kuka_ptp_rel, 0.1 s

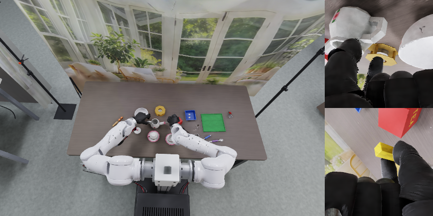R joints -60 -54 19 -108 -91 26 45, 457 -68 123, 27 7 -96, -94 -18 -27, 9, tips 17 -131 191, 17 -154 185, -3 -123 118, 10 -123 107, 24 -121 99. L joints 68 -39 -36 -86 29 -10 3, 468 142 84, -6 -68 -73, 100 -8 -1, 26, tips -22 123 196, -20 157 195, -28 122 116, -12 121 111, 6 120 103. Camera -155 36 1408, 49 -1 -87, 2 -100 2

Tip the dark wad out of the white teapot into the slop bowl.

R: GRIP(0.0)
L: PTP_REL {A1 -0.05, A2 -0.55, A3 -0.02, A4 0.40, A5 -0.14, A6 0.05, A7 0.18}
L: GRIP(28.0)
